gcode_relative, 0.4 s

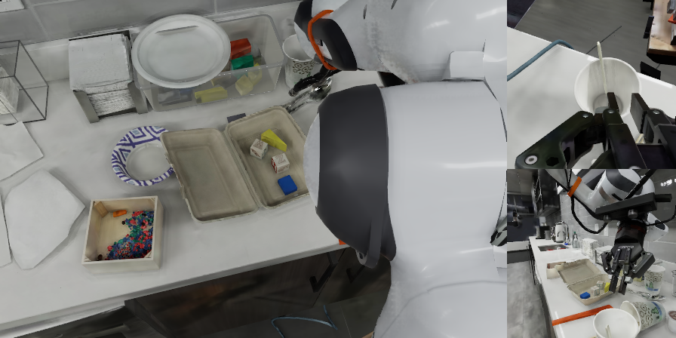R 352 -355 169, -64 -22 -74, -20 97 -12, 20. Camera 86 132 802, 45 -22 -86, -45 -89 0

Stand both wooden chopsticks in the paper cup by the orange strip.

G91 G1 X29.2 Y17.3 Z-45.5 A2.0 B-28.1 C-19.6 S26.6
